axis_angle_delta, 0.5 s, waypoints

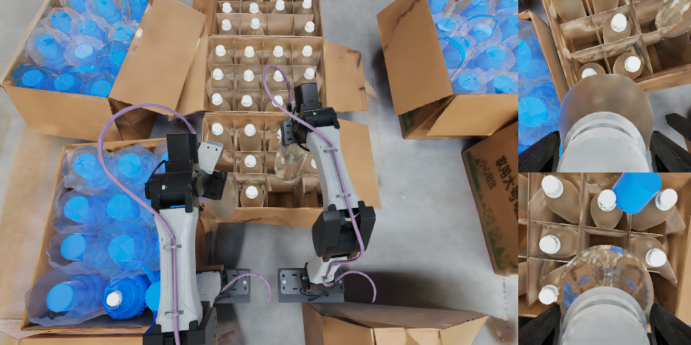R 436 -102 654, 35 3 -94, 10 -99 0, 59. L 268 148 733, 37 -10 -92, -28 -96 -1, 59. Camera 57 27 1388, 33 -1 -94, -1 -100 1

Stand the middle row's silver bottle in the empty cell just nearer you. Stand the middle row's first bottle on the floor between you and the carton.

right position: -4.0 -0.2 3.2; rotation: 0.09 -1.00 0.01 5.3; gripper: 1.8
left position: -7.7 -2.1 1.1; rotation: -0.16 -0.27 -0.95 9.1; gripper: 1.8
